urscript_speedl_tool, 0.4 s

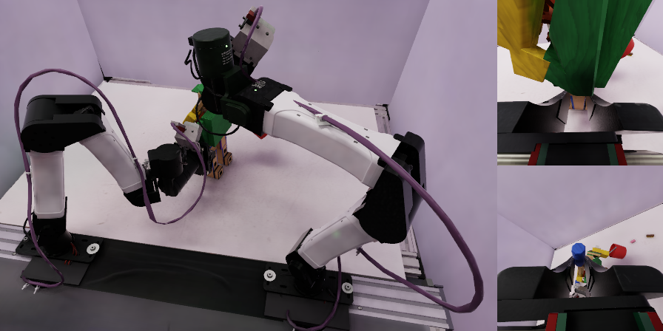R -46 341 639, 11 7 99, 84 52 -13, 22. L -115 624 678, 39 2 92, 92 -2 -39, 32. Camera 727, 0 71 70, 100 0 0

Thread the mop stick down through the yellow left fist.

speedl(in_tool([0.000, 0.000, 0.000, 0.00, 0.00, 0.00]), a=5) # right
rq_move(224) # right
speedl(in_tool([0.000, 0.000, 0.000, 0.00, 0.00, 0.00]), a=5) # left
rq_move(202) # left
